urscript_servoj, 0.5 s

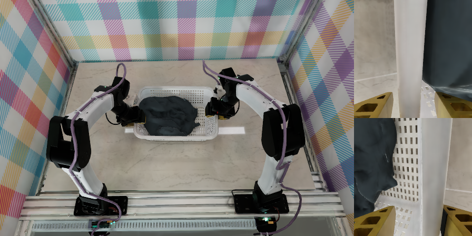R joints 17 107 82 -57 -19 20, 345 -147 98, 3 35 -94, -3 -94 -35, 39. L joints -13 100 72 -53 19 -15, 325 178 90, 6 -34 -94, 0 -94 34, 39. Camera -172 -2 965, 51 1 -86, -1 -100 -2
servoj([0.3011, 1.8647, 1.4279, -0.9979, -0.3287, 0.3475]) # right
rq_move(148) # right
servoj([-0.2240, 1.7480, 1.2485, -0.9212, 0.3253, -0.2605]) # left
rq_move(147) # left

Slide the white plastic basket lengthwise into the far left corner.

servoj([0.2477, 1.8581, 1.5911, -1.2231, -0.3298, 0.2514]) # right
rq_move(145) # right
servoj([-0.2204, 1.7623, 1.2296, -0.9600, 0.3410, -0.2300]) # left
rq_move(145) # left
